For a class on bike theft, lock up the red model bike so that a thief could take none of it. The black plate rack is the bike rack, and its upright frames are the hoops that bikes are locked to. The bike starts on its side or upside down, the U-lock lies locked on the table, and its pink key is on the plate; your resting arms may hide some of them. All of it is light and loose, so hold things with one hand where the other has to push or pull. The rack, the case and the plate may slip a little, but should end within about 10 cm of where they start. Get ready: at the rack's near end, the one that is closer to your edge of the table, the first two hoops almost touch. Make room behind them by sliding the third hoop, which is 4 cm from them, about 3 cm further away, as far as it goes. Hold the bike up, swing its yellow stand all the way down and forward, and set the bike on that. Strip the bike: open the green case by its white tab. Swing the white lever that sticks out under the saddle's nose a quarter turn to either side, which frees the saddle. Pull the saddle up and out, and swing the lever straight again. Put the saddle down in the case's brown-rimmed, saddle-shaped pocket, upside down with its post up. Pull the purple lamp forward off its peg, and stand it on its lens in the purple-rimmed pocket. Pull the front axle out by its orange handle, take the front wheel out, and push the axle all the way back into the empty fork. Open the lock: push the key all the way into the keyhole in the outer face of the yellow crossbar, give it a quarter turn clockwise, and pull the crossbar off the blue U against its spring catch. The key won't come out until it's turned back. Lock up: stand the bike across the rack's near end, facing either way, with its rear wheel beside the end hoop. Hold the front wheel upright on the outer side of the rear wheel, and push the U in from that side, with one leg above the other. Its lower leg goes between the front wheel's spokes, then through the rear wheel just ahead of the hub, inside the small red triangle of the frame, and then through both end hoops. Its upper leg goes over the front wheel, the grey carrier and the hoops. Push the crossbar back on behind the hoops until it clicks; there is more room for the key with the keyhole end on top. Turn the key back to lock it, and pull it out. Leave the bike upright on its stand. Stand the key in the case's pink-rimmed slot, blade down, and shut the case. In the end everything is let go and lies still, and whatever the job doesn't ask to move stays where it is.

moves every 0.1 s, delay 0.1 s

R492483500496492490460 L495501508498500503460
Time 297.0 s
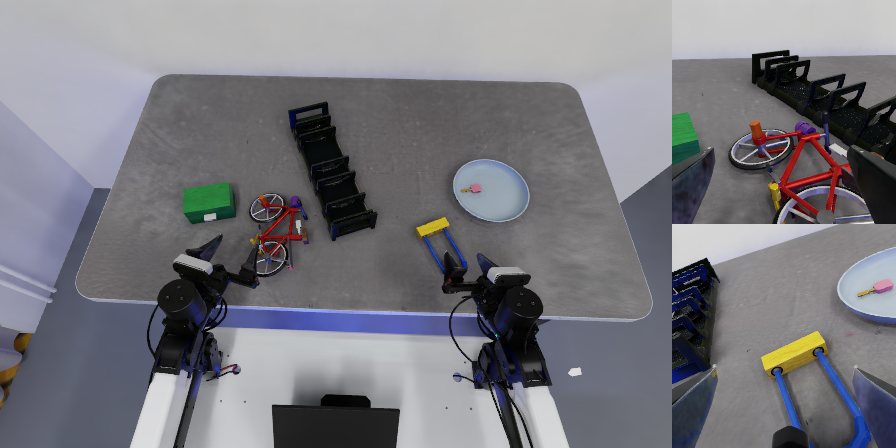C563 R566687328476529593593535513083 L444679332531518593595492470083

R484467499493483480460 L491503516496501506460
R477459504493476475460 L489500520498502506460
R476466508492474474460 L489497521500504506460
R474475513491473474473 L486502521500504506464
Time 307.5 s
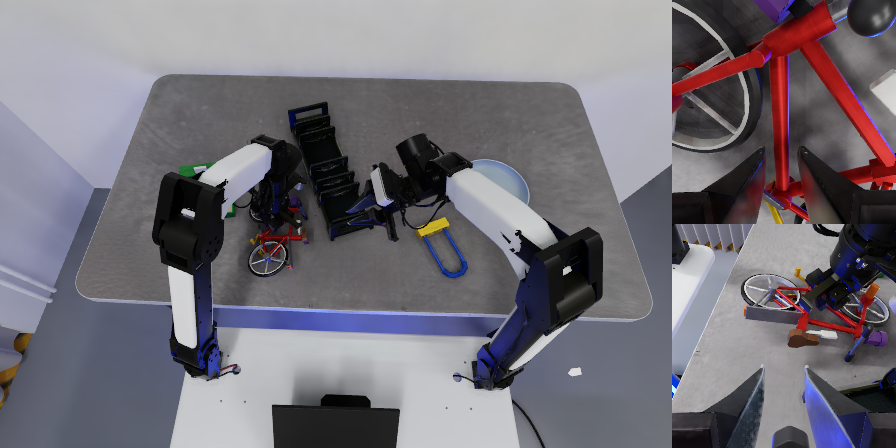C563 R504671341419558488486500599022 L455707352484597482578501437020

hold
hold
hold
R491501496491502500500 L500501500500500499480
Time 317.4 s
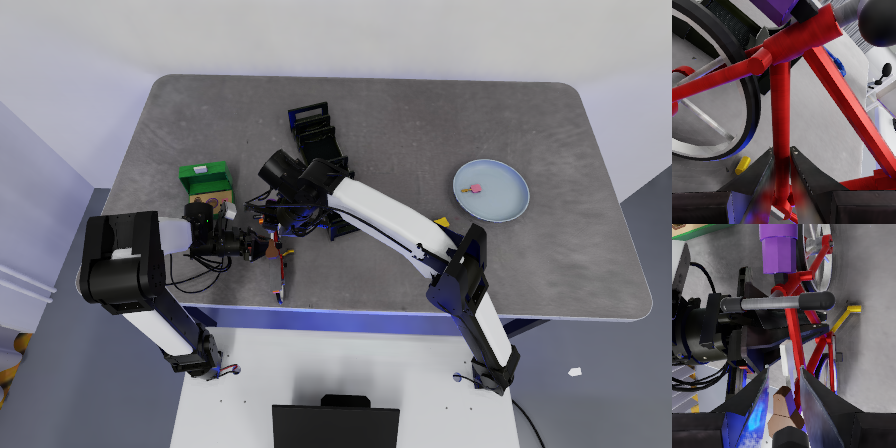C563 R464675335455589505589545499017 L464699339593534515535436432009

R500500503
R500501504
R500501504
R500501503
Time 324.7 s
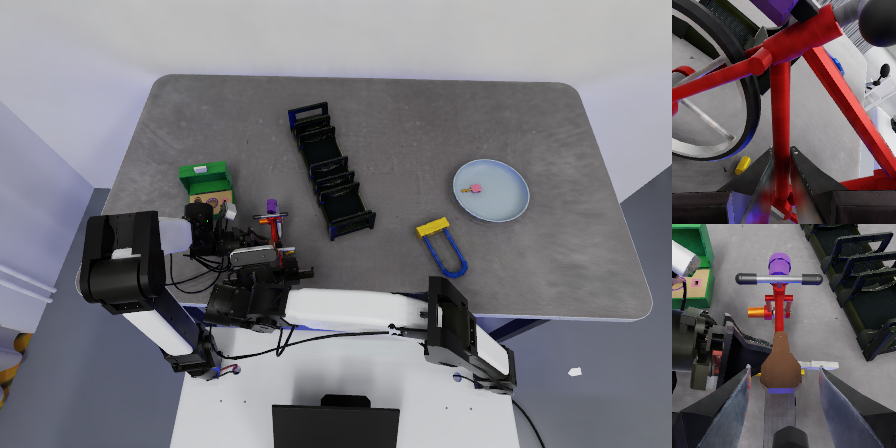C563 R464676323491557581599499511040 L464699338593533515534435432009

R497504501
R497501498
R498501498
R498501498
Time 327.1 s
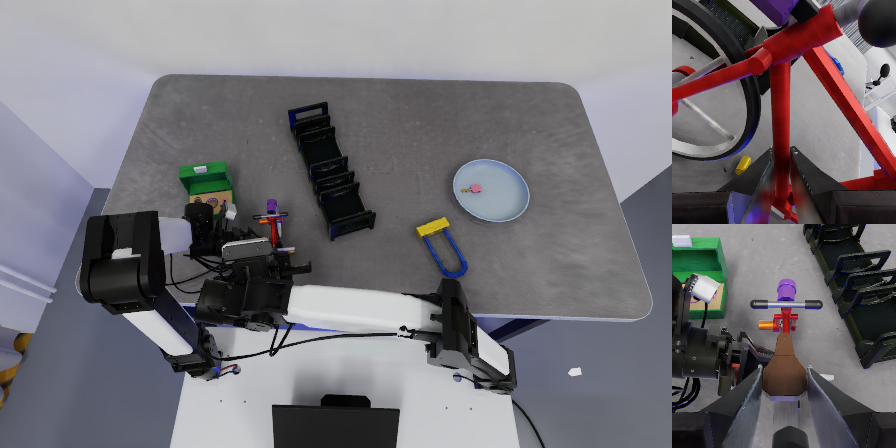C563 R463663320488558580599501513026 L464699338593533515534435432009

R510508503
R517513504
R521514506
R520512507
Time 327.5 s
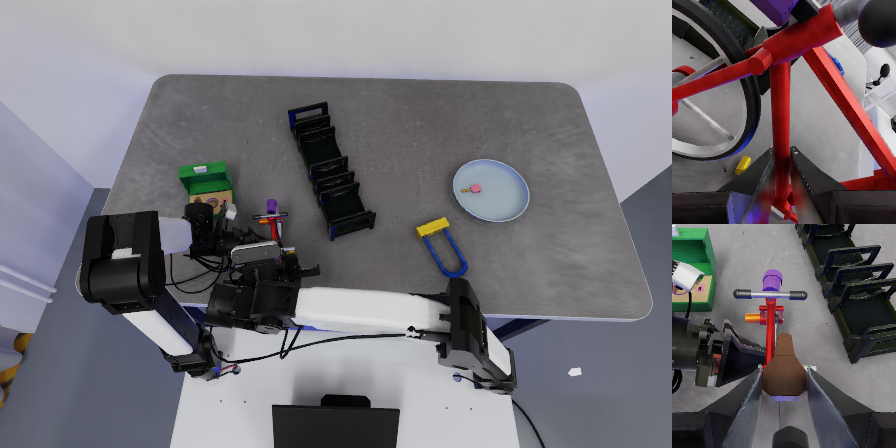C563 R468667320490559580599499513026 L464699338593533515534435432009

R510506505
R502501503
R499499502
R500500502
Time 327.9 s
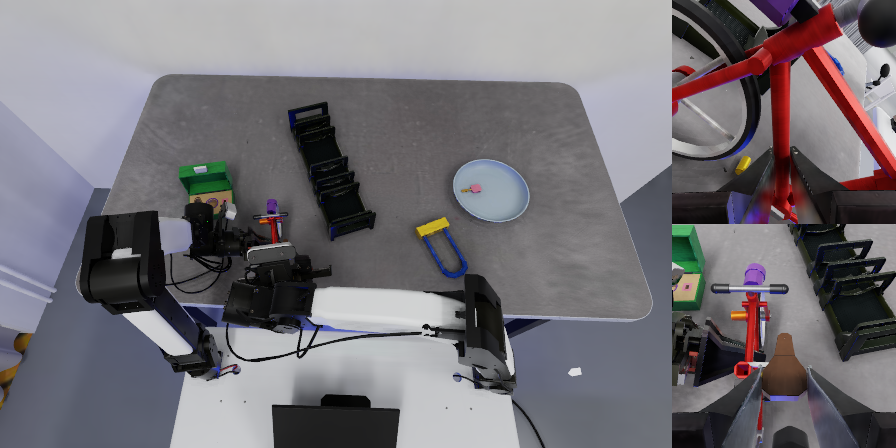C563 R472669321490558581599500513026 L464699338593533515534435432009

R500499502
R500499502
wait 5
R500505502
R500511503
R499516504
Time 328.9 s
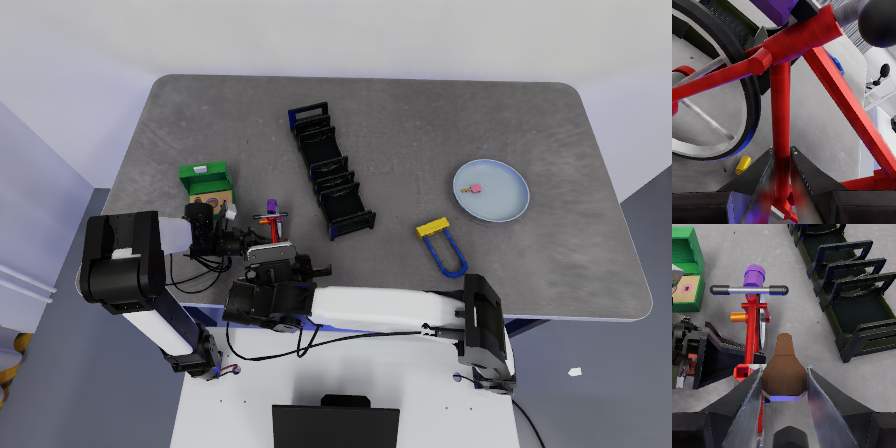C563 R472671322490558581599500512026 L464699338593533515534435432009

R498516504
R498509508
R497502512
R496497514
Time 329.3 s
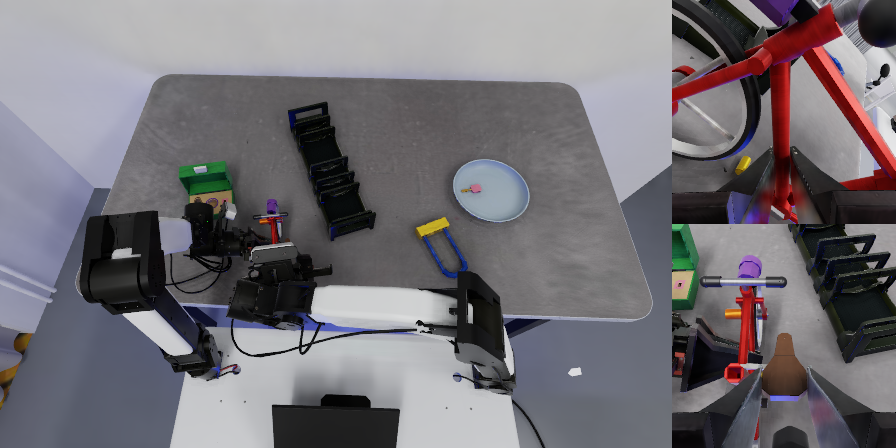C563 R472674324490557581599500512026 L464699338593533515534435432009

R494497513
R492497513
R490497512
R487498509
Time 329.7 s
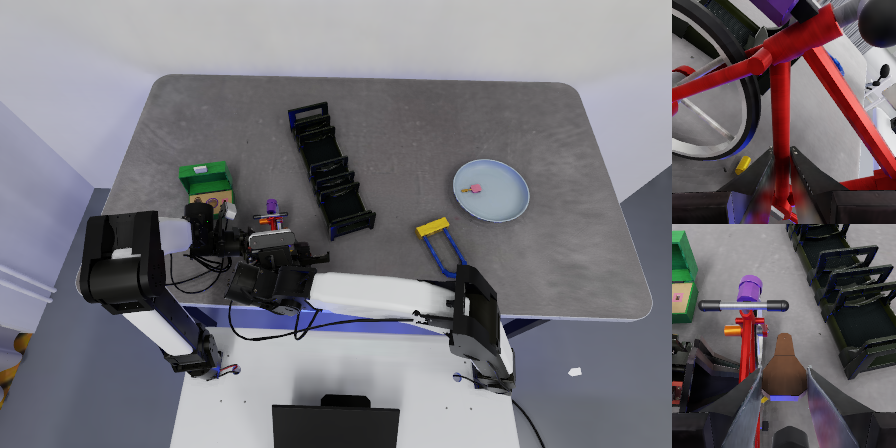C563 R471673330490557581599500512026 L464699338593533515534435432009

R486498507
R485500504
R484500503
R490502500
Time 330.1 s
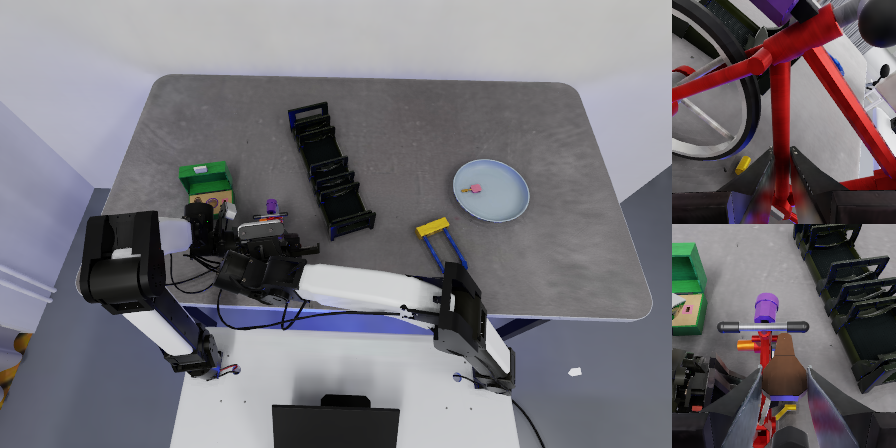C563 R465671333490557582599500512026 L464699338593533515534435432009

R496503499
R501499497
R503495496
R504487494
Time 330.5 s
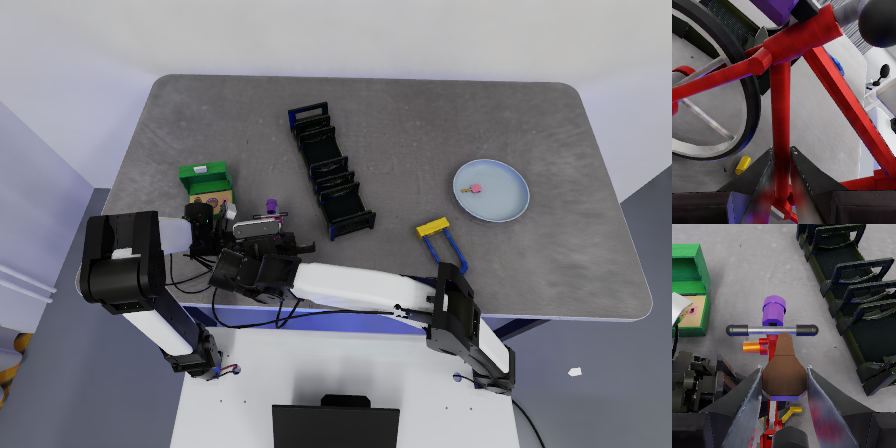C563 R464671333490557582599500512026 L464699338593533515534435432009

R503482493
R500488493
R500497495
R500502497
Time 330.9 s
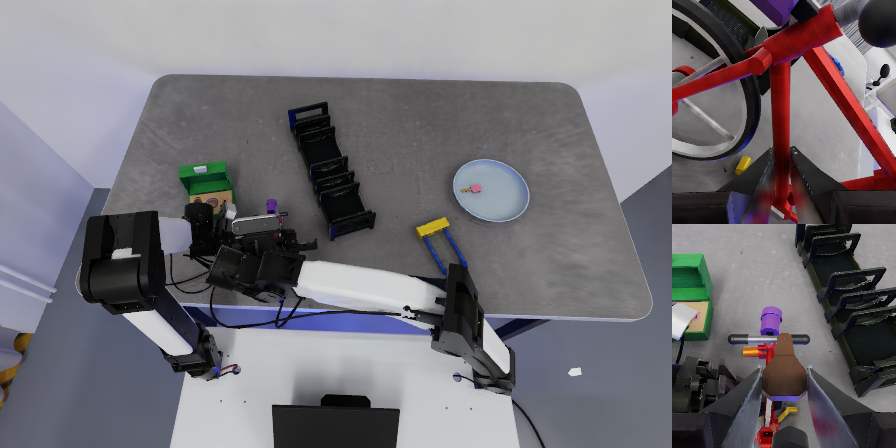C563 R465665332490557581599500512026 L464699338593533515534435432009

R499502498
R499502498
R499501498
R499501498
R499501498
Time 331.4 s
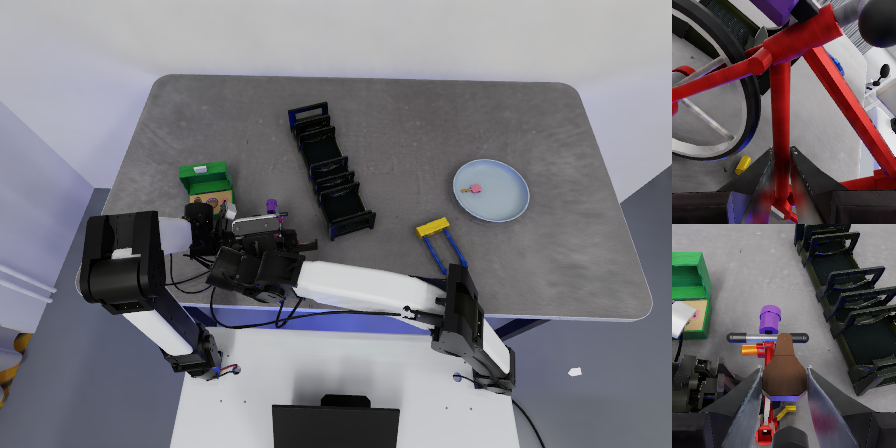C563 R466665332490557581599500512026 L464699338593533515534435432009

R499501499
hold
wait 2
R499499505499500514490 L500500500500500500514
R497498510497500528490 L500500500500500500514
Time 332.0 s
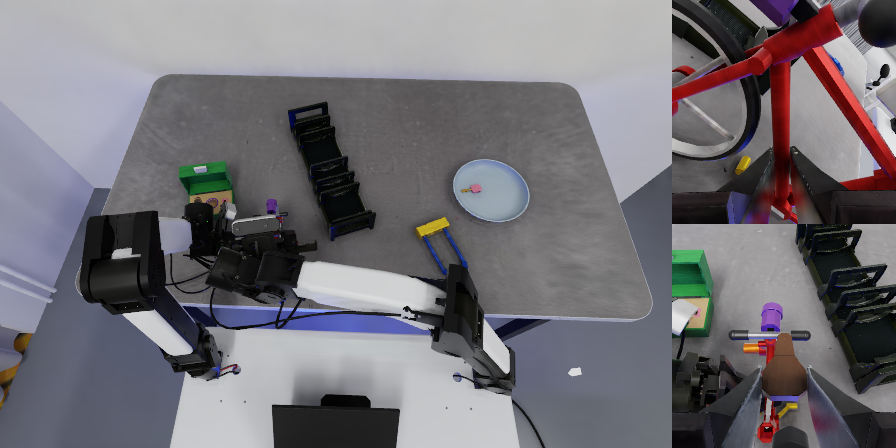C563 R466666331489558581599502513026 L464699338593533515534435432010

R494493515496501537490 L485495497500500500510
R492490515496501540490 L469494493499499503500
R491492513496500539490 L468483479492494501500
R491491514496499539490 L476475467487491498500
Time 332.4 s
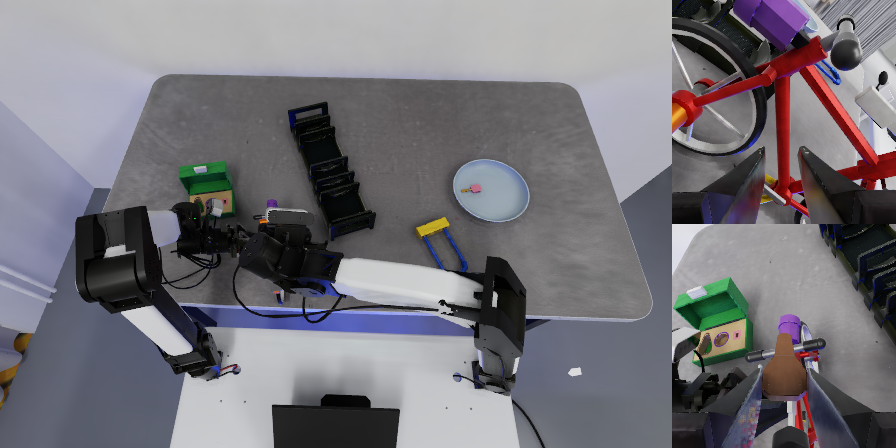C563 R466666336466552578590543510026 L457694339593530519535435433021

R492490514496500540490 L482468474482487496500
R494489514496500540490 L486465483478485494500
R494488513496499540490 L490461495477483493500
R494486513496499540490 L491460504476482492500
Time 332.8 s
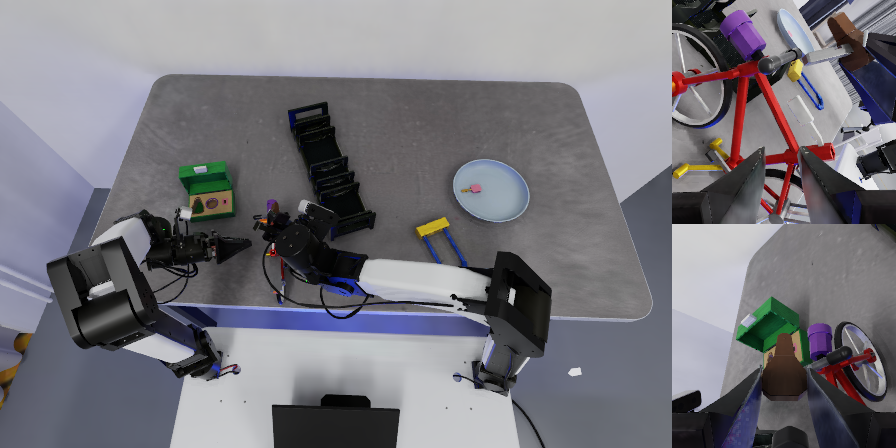C563 R465666341446535576560580505026 L449680332591529530541422453021

R495486512496499540490 L493460515475482492500
R496488512496499539490 L495462522475482491500
R497489512496499539490 L498467531478483493500
R498488512497499540490 L499472538480484494500
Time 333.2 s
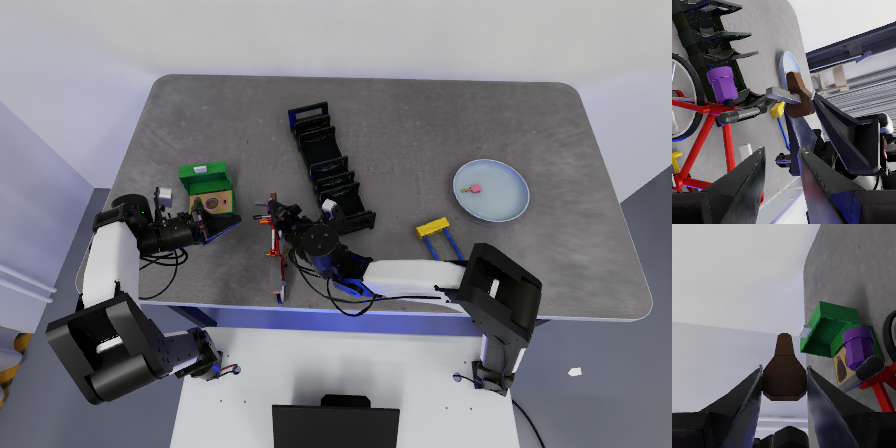C563 R463664347435507576510599499026 L448661339586529543537408488021

R499487512497499540490 L505487537485488497500
R500487512496499539490 L511499533490491500500
R501488506498499525490 L506505521494493502500
R502490501500499512490 L498506512497494502500
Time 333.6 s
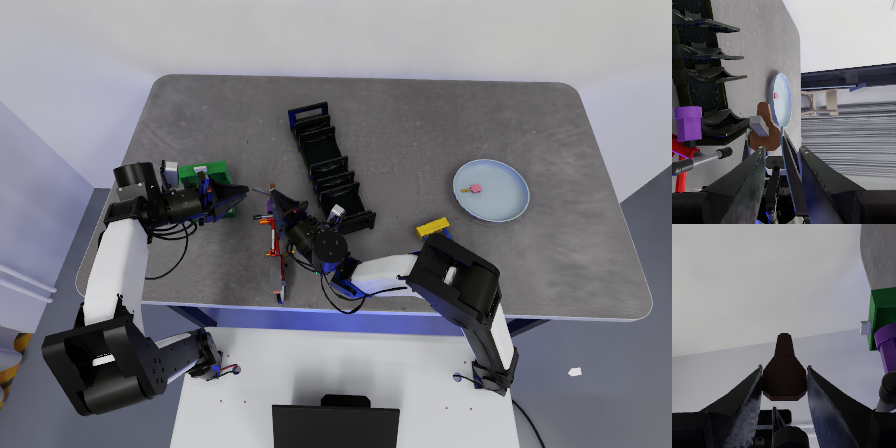C563 R463663351437485577471596495026 L452656349584531546533406502021

R502493500501499504490 L495506506499496503500
R501497500 L496505505500497503500
L496505505500497503500
L496505505500497503500
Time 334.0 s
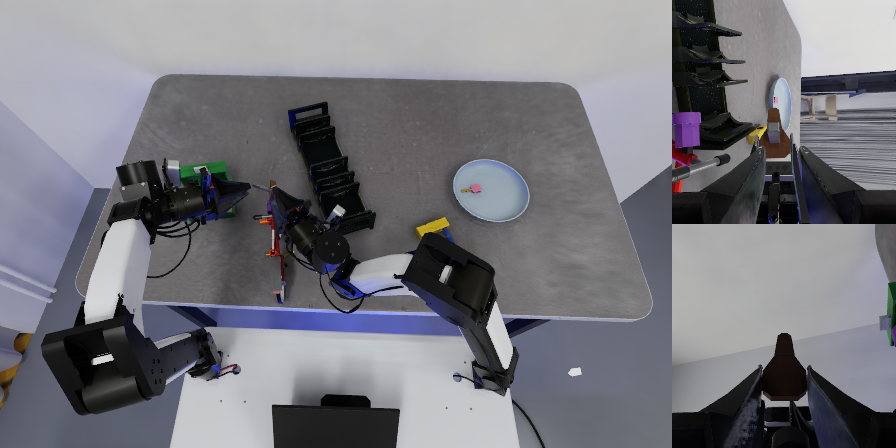C563 R463661352439481577464593495026 L452656350583531547533406504021

L497505503500498503500
L498503502
hold
hold
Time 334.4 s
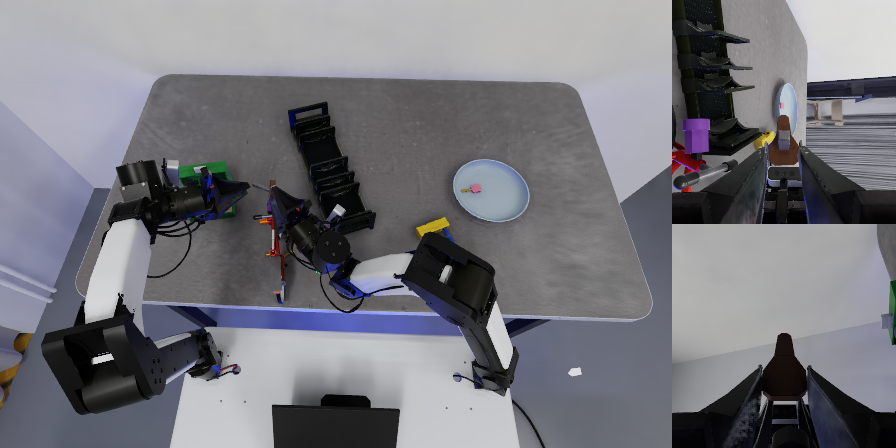C563 R463661352438480576464593495026 L451657351581533548535406505021

hold
hold
L506502504
L513504508499501500500
L515504511
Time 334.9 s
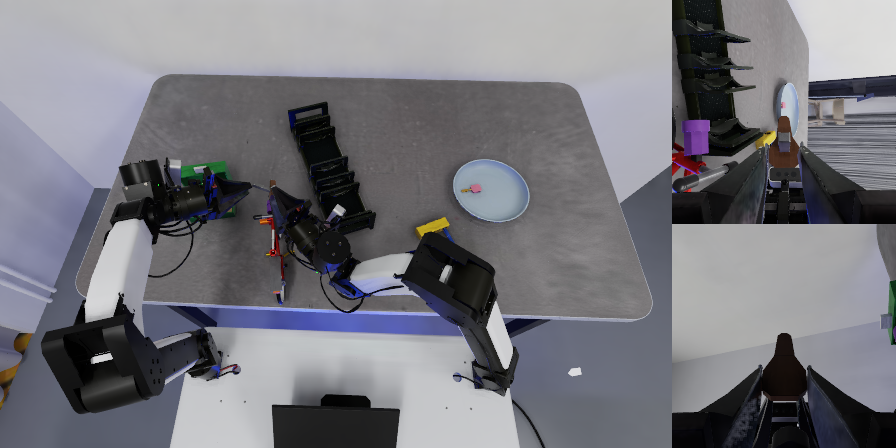C563 R463661351438480576464593495026 L453658352581534548536407505021

L515504511
L508502507
L502500504
hold
